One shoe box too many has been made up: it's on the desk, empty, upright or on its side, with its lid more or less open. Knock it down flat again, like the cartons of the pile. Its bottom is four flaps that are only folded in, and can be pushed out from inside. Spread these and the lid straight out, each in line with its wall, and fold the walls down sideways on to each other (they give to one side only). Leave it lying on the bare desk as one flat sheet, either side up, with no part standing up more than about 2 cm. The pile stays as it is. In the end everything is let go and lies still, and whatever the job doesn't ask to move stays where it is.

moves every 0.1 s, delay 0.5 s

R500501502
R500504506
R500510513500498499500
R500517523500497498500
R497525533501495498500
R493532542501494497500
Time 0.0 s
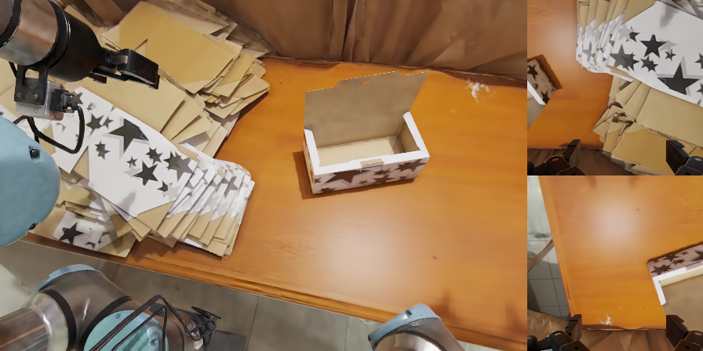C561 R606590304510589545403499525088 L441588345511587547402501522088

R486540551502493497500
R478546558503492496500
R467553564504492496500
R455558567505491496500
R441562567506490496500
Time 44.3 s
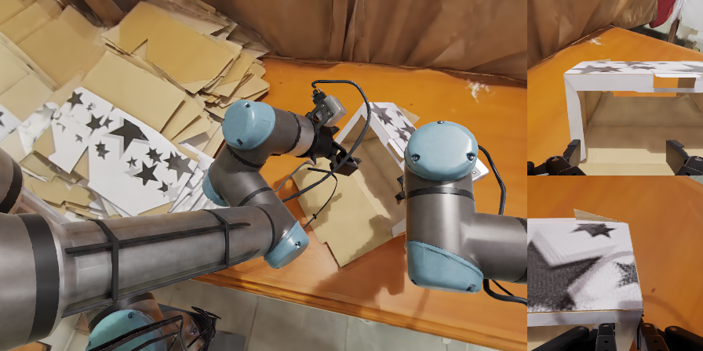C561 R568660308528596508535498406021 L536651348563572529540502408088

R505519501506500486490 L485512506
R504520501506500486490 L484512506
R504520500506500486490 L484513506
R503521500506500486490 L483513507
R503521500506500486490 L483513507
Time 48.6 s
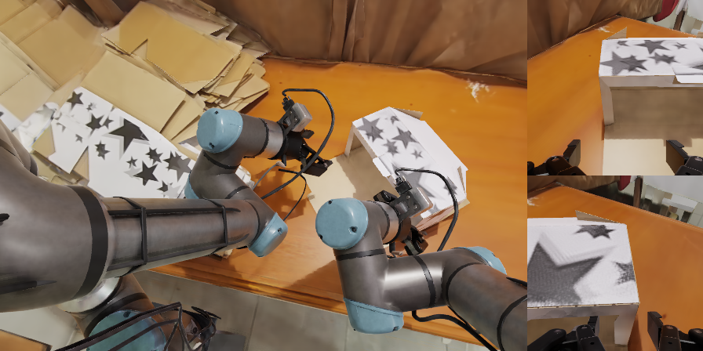C561 R569671309563574523535500406054 L523661353564571528539501408088

R496481501497499508485
R498479502496499510485
R499477502495499511490
R499476502495498512494
R499480502496499510500
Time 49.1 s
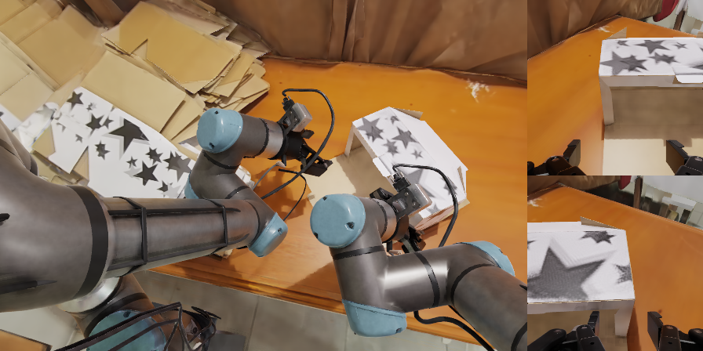C561 R566666308561576523535500406054 L523661353564571528539501408088

R500480503496498510494
R500480504496499511494
R501481504495499511494
R502480506495499512489
R504480507494499513493
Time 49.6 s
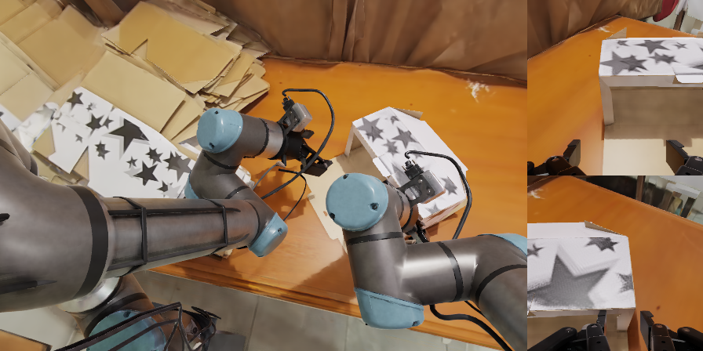C561 R565660308552583520536500407039 L523661353564571528539501408088

R504483506495499511500
R507485508495499512492 L503504497499500503500
R508487510495499513495 L507509495497500505500
R508490510496499511500 L508510494497500506500
R510492512495499512494 L510511493496500507500
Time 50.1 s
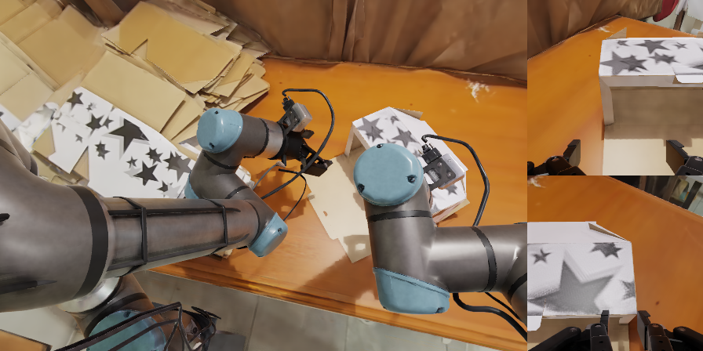C561 R565654310542589517538500407033 L523661353564571528539501408088

R512494513495499512500 L511512492496500508500
R514495514495500513500 L512514491496500510500
R511497511496500510500 L510511493497500508500
R512498512496500510500 L511512492497500508500
R512499513496500510500 L511512492496500508500
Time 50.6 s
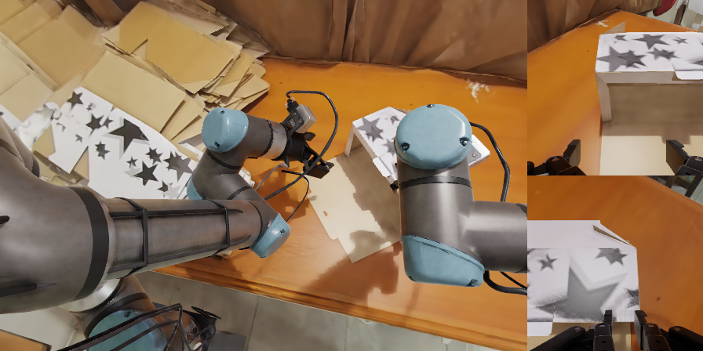C561 R567649312530594512539500408026 L524663352561574527539501408088

R514500515495500511500 L512514491496499509500
R515500516495500511500 L513516490495499510500
R516500516495500512500 L513517490495499511500
R516500516495500512494 L513517490495500511500
R516500516495500512494 L513518490495500511500
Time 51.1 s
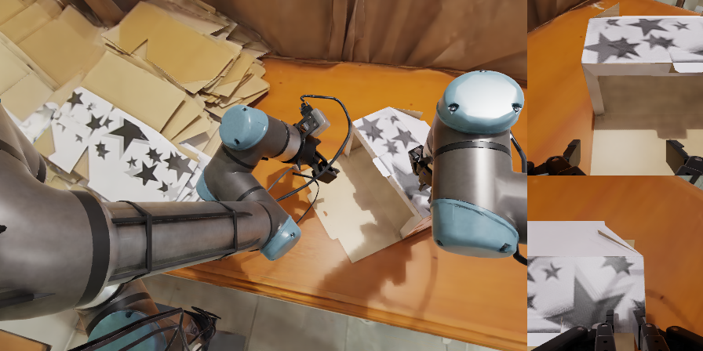C561 R571648316519598508539500408023 L527667350555580524539501408088

R516500516494500512494 L513518490495500511500
R517500517494500512490 L514518489495500511500
R515500515495500511500 L512516490495500510500
R515500515495500511500 L511517491496500509500
R515499515495500511500 L510518493496500508500
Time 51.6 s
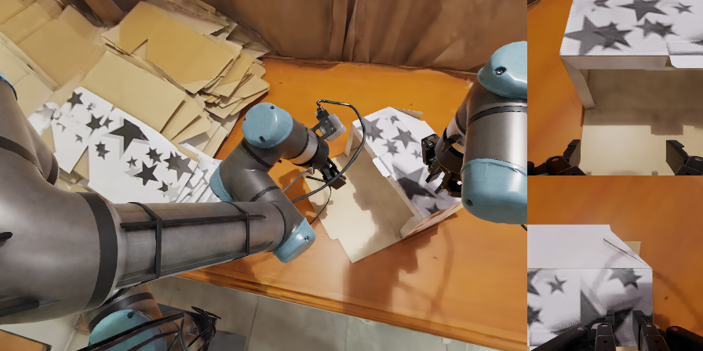C561 R575648321508600503539500408023 L530671347546587520540501408088

R514499514495500511500 L508518494497500506500
R515499515495500511500 L506520495498500505500
R515500515495500512500 L504522497499500503500
R516500516495500512500 L503523498
R515500515495500512500 L503522499
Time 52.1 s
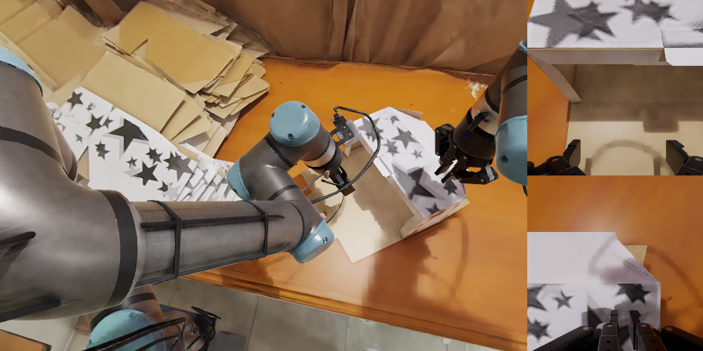C561 R580648326496600498539500408014 L534677344536592516539500408088

R515500516495500512500 L502523499
R516500516495500512500 L501524499
R516499516495500512500 L500525499
R516499517495500512500 L500525499
R513499513496500509500 L500519499
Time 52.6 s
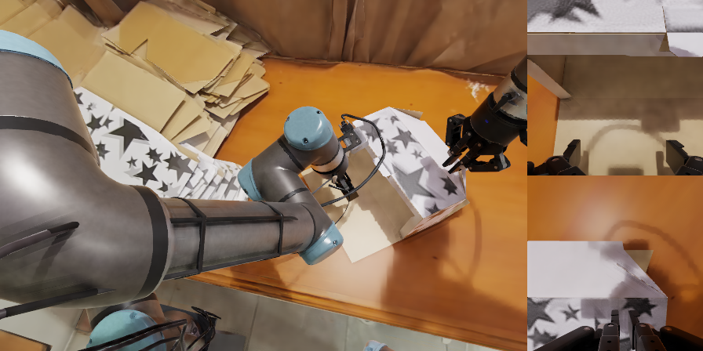C561 R585648330484598493539499408013 L536683343532594514539500408088

R513500513496500509494 L500513499
R513500513496500510494 L500508500
R514500514495500511494 L500504500
R515499515495501512490 L500502500
R516499516495501512500
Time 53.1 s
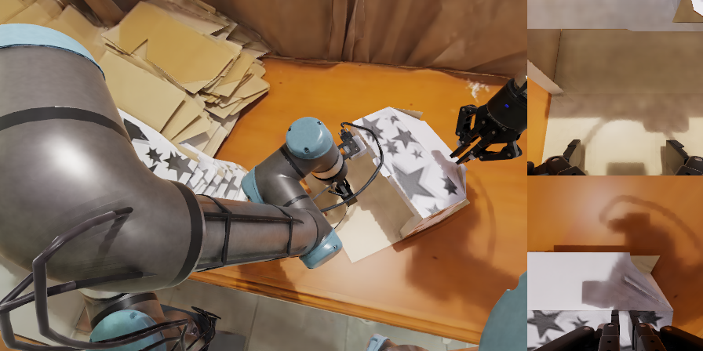C561 R589647335472595488539500408013 L536690343532594514539501408088

R513499513496501509500
R513499513496500509500
R513500513496500510500
R514500515495500511500
R515500516495500512500
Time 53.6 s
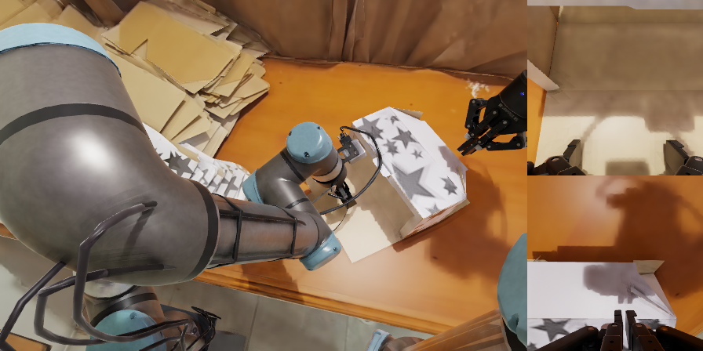C561 R593647339462591483539500408007 L536693343532594514539501408088

R516499516495500512500
R516500517494500513497
R516501517494500513497
R516501517494500514497
R512501513495500511497
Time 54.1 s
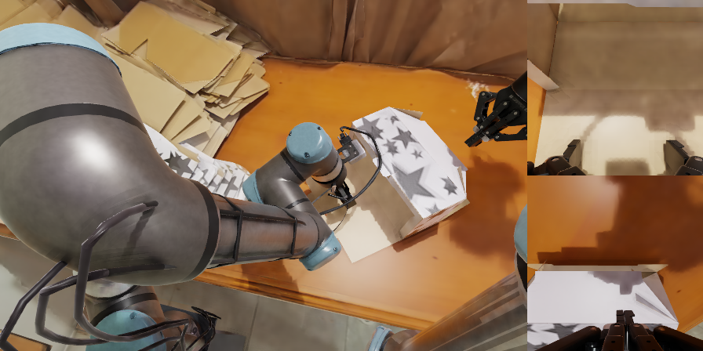C561 R598647344453586480539500408003 L536693342531594514539501408088

R511504513495500512500
R510506513494500513500
R509506512495500512500
R508509512494500513500
R507512512494501515500
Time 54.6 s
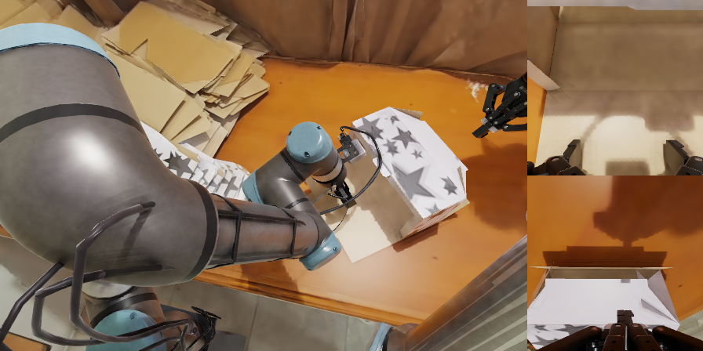C561 R602647349442578475539499408001 L536692342531594514539501408088

R505511510494501513500
R503514509494501514500
R501516509494500515500
R499516508494500514500
R498518507494500514500
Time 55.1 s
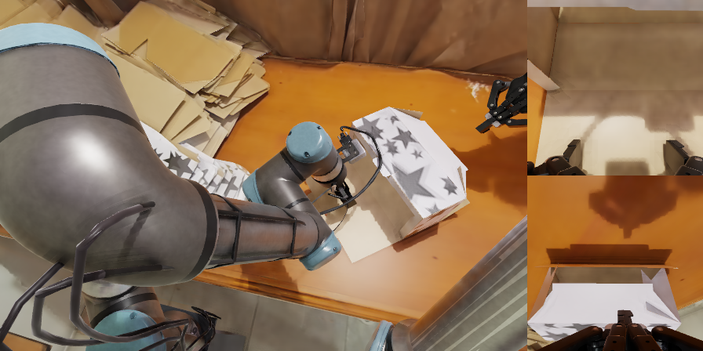C561 R605649353433568471540499408000 L536692342531594514539501408088

R496519505494500514500
R495520504494500513500
R495519504494500513500
R495518503495500512500
R496517503495500511500
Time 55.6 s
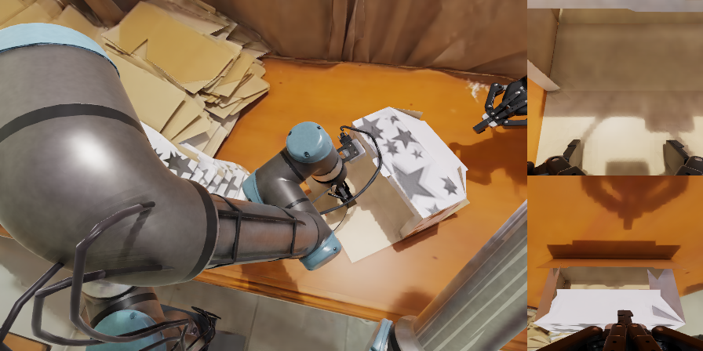C561 R606653355424556467540500408000 L536692343532594514539501408088

R496515503496500510500
R496514503496501509500
R497512502496501508500
R497511502497501507500
R497510502497500506500
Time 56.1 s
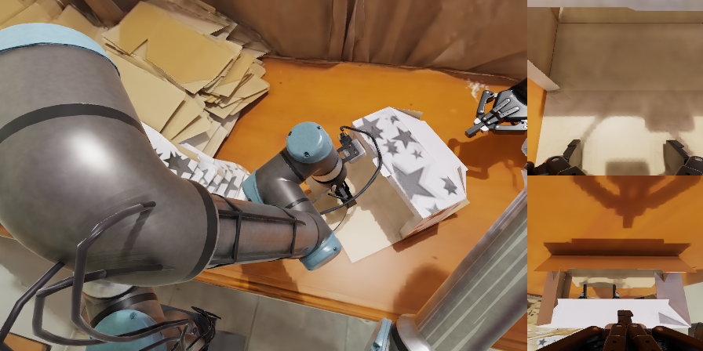C561 R605659357417543464540500408000 L536692343532594514539501408088

R497509502497500506500
R498509501498500505500
R497508501498500505500
R497507501498500504500
R498506501498500504500
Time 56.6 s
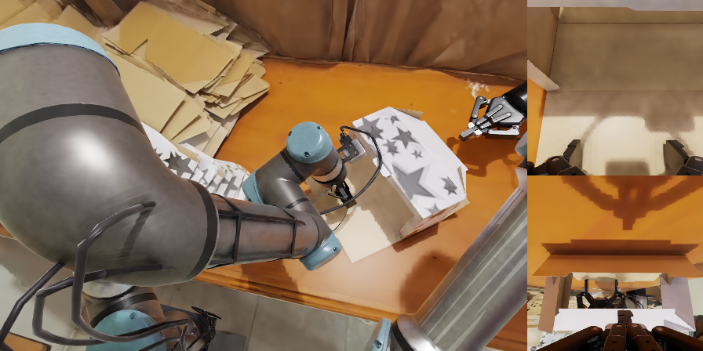C561 R604663358414534463539500408000 L536692343532594514539501408088

R498505501498500504500
R498504501499500503500
R498504501499500503500
R498504501
R498504501499500502500
